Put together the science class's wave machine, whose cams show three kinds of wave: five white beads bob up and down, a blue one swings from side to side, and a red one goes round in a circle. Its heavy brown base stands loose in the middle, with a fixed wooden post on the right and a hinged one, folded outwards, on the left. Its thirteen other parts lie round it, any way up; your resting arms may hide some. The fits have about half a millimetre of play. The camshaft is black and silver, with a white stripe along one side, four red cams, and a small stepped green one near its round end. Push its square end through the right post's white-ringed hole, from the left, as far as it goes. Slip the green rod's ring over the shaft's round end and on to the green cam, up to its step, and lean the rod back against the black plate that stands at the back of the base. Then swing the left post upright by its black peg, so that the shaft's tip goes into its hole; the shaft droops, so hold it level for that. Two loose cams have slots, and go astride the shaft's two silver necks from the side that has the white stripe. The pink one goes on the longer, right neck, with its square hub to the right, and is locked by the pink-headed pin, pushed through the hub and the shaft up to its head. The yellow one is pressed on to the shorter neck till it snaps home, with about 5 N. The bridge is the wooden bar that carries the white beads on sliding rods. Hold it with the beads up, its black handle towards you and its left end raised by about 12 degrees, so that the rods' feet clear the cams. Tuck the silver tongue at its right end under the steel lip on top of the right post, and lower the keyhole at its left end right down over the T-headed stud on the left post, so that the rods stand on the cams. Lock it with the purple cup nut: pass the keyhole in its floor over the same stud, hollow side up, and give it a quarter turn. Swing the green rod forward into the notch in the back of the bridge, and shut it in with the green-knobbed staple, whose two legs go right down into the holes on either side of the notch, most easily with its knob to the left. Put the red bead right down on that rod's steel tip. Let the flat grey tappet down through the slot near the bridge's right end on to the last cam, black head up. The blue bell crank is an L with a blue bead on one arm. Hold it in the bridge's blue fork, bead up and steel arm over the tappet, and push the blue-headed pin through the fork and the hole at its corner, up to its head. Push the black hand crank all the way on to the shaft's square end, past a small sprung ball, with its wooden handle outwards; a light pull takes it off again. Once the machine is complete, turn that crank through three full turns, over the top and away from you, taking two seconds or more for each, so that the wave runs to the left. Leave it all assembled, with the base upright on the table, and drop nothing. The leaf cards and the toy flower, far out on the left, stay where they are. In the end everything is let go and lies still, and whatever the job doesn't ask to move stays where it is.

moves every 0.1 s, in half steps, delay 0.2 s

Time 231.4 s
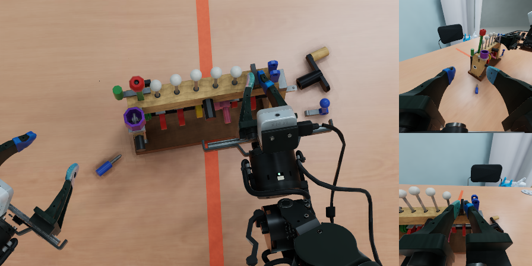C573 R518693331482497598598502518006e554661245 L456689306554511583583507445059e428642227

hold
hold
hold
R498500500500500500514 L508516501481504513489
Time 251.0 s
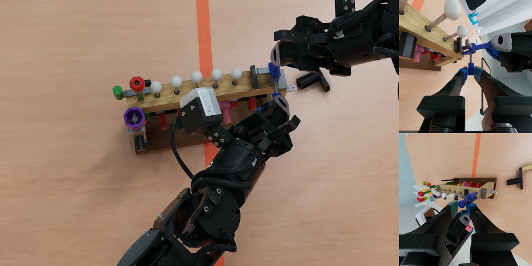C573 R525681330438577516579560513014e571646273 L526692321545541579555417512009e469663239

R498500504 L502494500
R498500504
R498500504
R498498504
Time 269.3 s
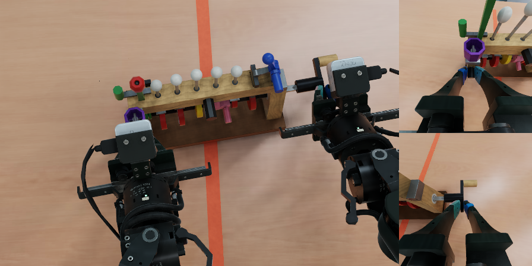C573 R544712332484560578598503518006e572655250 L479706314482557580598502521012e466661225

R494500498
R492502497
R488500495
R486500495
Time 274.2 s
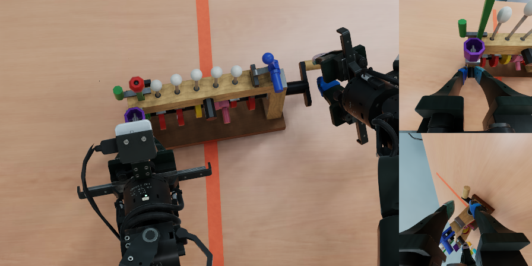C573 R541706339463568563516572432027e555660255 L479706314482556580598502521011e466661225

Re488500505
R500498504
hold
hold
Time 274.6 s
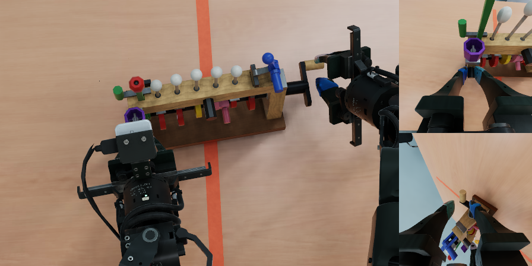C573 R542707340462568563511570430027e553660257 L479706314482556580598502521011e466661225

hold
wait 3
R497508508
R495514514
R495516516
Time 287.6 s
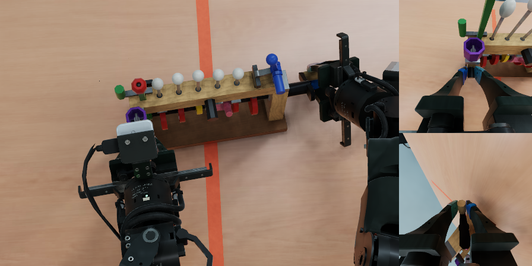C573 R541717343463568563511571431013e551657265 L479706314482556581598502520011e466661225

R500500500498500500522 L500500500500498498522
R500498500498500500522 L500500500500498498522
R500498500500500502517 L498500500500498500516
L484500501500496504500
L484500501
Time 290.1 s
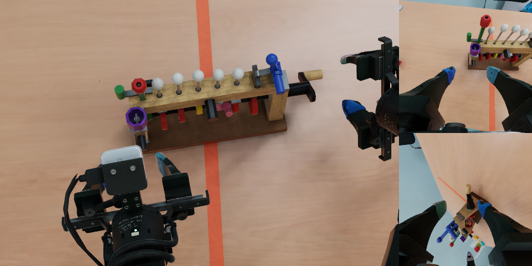C573 R549701333462568562511570430059e553661251 L478691301483557581598501520059e466655210

hold
hold
hold
hold
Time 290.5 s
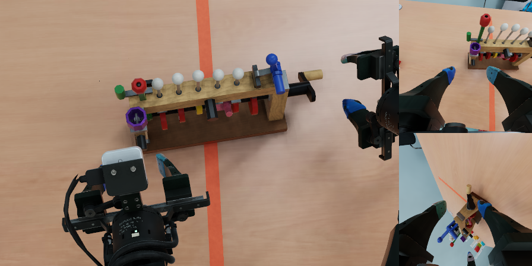C573 R549701333462568562511570430059e553661251 L478691301483557581598501520059e466655210

hold
hold
hold
hold
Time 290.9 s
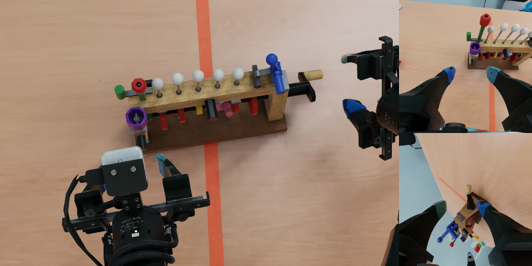C573 R549701333462568562511570430059e553661251 L478691301483557581598501520059e466655210

hold
hold
hold
hold
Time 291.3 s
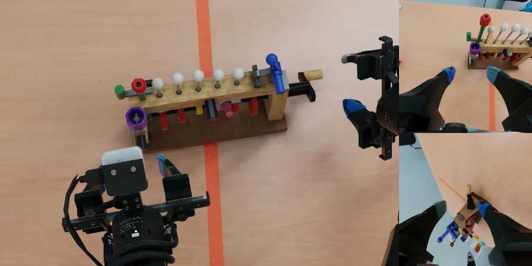C573 R549701333462568562511570430059e553661251 L478691301483557581598501520059e466655210

done
